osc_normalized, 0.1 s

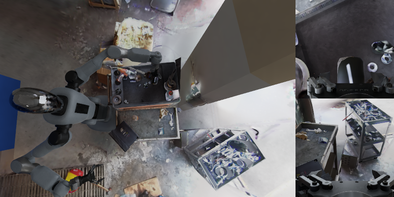R 298 -473 173, 76 28 -58, 35 -94 0, 102. L 612 393 39, 7 -42 -91, -97 18 -16, 86. Camera 602 -21 1305, -3 17 -98, 99 14 0

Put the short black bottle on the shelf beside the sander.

[0.000, 0.000, 0.000, 0.000, 0.000, 0.000, -1.00, 0.000, -0.008, -0.014, 0.000, 0.000, 0.000, -0.67]
